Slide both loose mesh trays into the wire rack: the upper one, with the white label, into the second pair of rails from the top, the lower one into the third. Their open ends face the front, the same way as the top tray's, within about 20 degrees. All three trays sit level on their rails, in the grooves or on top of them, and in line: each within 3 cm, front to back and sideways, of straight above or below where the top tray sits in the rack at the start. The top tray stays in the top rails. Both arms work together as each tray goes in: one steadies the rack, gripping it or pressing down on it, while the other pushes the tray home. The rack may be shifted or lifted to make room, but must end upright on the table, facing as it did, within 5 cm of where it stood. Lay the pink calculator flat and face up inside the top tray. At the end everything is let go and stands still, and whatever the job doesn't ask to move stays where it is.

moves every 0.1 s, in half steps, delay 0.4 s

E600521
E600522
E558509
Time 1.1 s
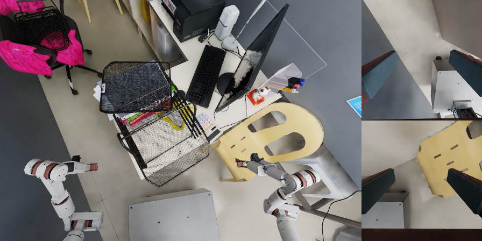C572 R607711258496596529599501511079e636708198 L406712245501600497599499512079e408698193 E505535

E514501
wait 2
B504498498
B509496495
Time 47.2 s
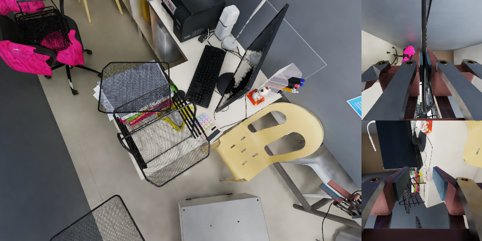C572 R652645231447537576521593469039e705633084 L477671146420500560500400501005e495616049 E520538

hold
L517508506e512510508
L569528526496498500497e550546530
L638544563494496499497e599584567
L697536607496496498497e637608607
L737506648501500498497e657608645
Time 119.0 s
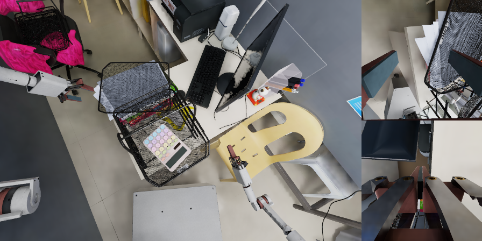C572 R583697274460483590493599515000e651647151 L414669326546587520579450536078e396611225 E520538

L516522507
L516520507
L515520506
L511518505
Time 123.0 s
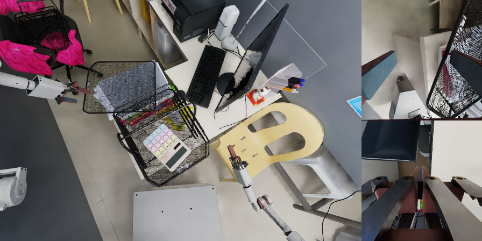C572 R584697273461483590493599515000e651647151 L401681329546586520579450534081e392601230 E520538

L494500499
L494500499
L494500499
L496500500
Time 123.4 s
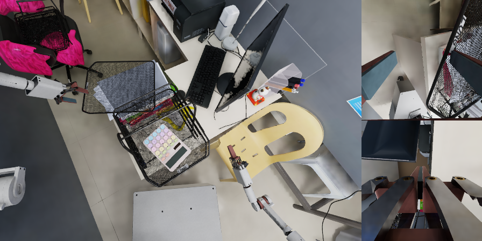C572 R584697273461483590493599515000e651647151 L401681328546586520579450534081e392601230 E520538

L496500500
L494498499
L494500499
hold
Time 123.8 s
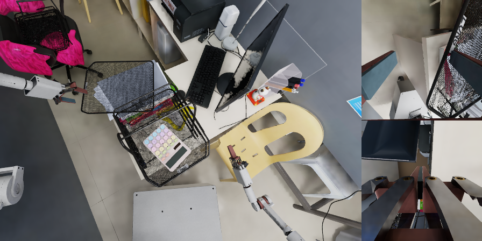C572 R584697273461483590493599515000e651647151 L400681328546586520579450534080e391600230 E520538

hold
hold
hold
L504490502504500491500
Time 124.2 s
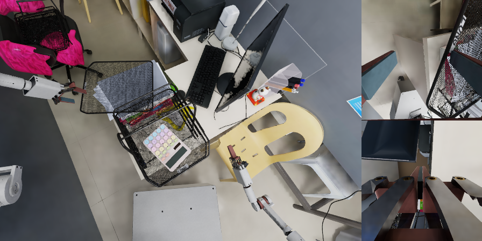C572 R584697273461483590493599515000e651647151 L399681328546586520579450534080e391599231 E520538

L510482502508500482500
L508482501510500478495
L510482502510500478500
L511486500507500479494
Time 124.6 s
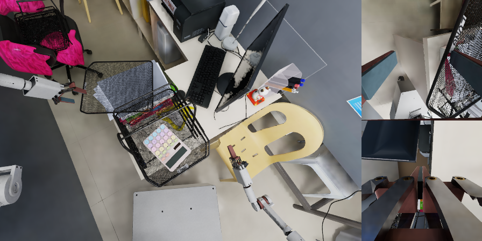C572 R584697273461483590493599515000e651647151 L399680328548585521578448534080e390599231 E520538

L510484502510500478500
L509484504510500478495
L509488504507500479500e482482507
R503504499e516522489 L509492504510500478494e480506500
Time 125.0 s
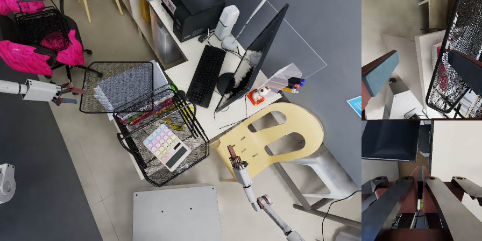C572 R584697273461483590493599515000e652648150 L401678328561575525569434530075e388597231 E520538

R503506499e516522489 L516484509510498476500e473532486
R501504498e514524489 L504504495506500481493
L510496502510500478495
L505502502506502487500
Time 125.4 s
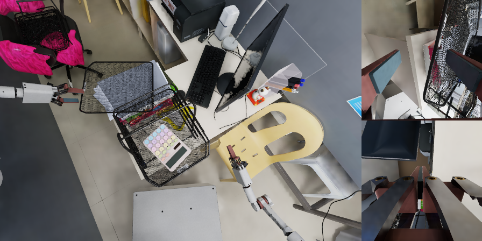C572 R583697273460483590492599515000e654651149 L405672330574560532555420524070e385595232 E520538

R503504499 L504502502506502487495
R502504501 L505498502507500484495
L504500502505500489500
L504500502506500487495
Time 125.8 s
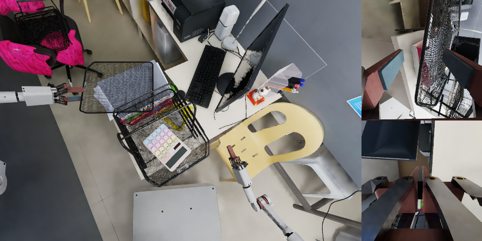C572 R583697273460483590493599515000e658656146 L405674329579550534546413520063e382602230 E520538

L506498501507502484495
L504502502506502487500
L504504502506502487494
L504502502506500487495
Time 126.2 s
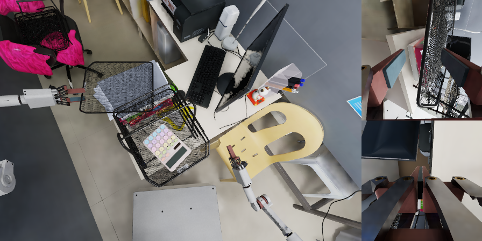C572 R583697273460483590492599515000e662662143 L406672329584540536537408516057e380610230 E520538

L504502502506500487500
L502500501504502491500
L502504501504502491495
Re508524492 L504500502506500487495e492538492
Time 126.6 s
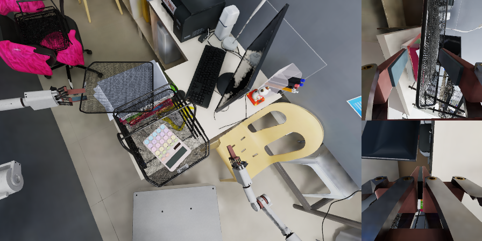C572 R583697273460483590492599515000e664668140 L407673329587530538528405513049e379617229 E520538

Re508526492 L506500501506500485500e492540492
L505502498506500485494
L503506499506500485494
L504502502506500485500
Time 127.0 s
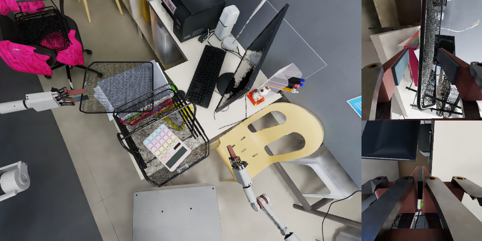C572 R583697273460483590492599515000e666673138 L408672329590523538521403509046e378624229 E520538

L504502502506500485493
L504502500507500484494
L503500499506500487500
L502502501502500495500
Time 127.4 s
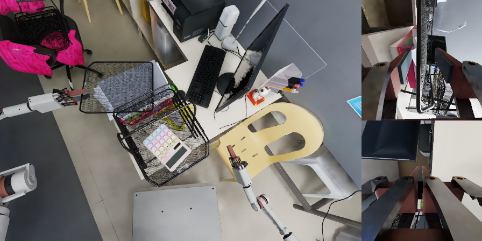C572 R583697273460483590493599515000e668680136 L409671329591510539509400504039e377633228 E520538

hold
hold
hold
L500500500500500500468
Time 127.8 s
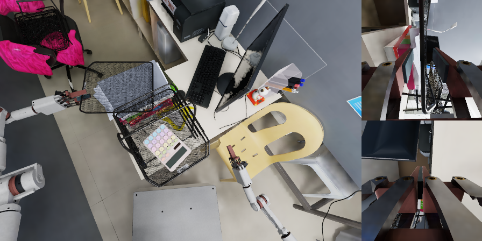C572 R583697273460483590492599515000e669685135 L409671329592501540500400501033e377639228 E520538

L500500500500500500468
L500500500500500500479
hold
hold
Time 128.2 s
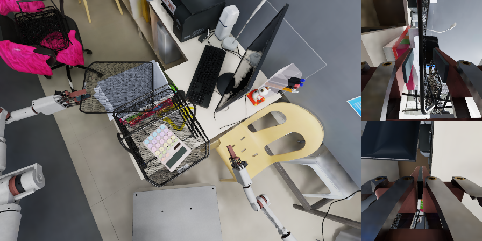C572 R583697273460483590493599515000e669685135 L409671329592501540500400501022e377639228 E520538

hold
L497492501
L493482501
L486482507500492500497
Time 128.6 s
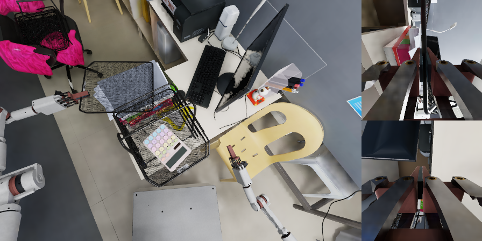C572 R583697273460483590493599515000e669685135 L409671329592501540501400501004e377640227 E520538

L479486513500484500497e506596441
L484486511500486500497e507618433
L485498500502484501497e508608436
L480496506500482500497
L478492510500480500497
L487492510500486500497
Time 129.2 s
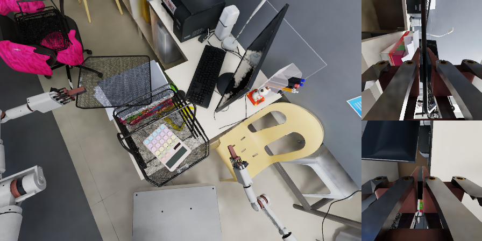C572 R585698274461484591493599515000e669683135 L406668332589501546501400501005e377647223 E520538

L492486503500492500497
L493478506500492500497
L490472507502490501497
L490472507501490498497
